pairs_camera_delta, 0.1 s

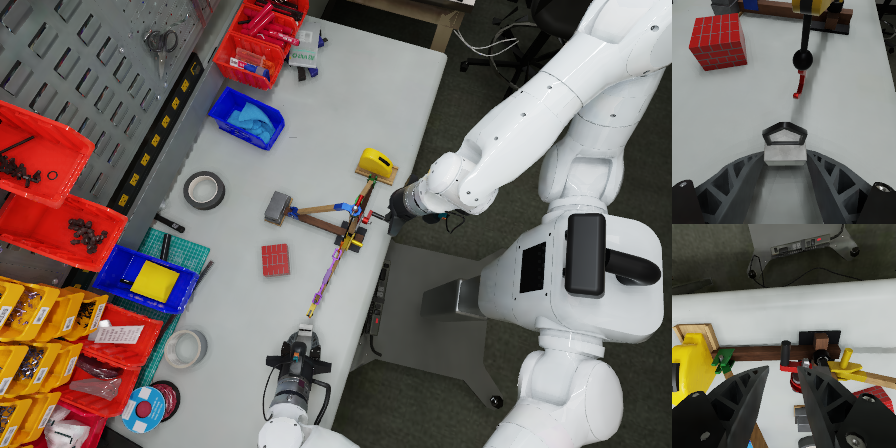R 127 -29 881, -32 14 94, -40 88 -26, 24. L -77 280 898, 5 -43 90, 99 10 -1, 34. Camera 966, 0 -27 -96

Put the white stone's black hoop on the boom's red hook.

R: position x=+0 y=+0 z=+0 grip=+1 | L: position x=+4 y=-13 z=+3 rotation rx=+0.2 ry=-0.1 rz=+0.2 grip=-17
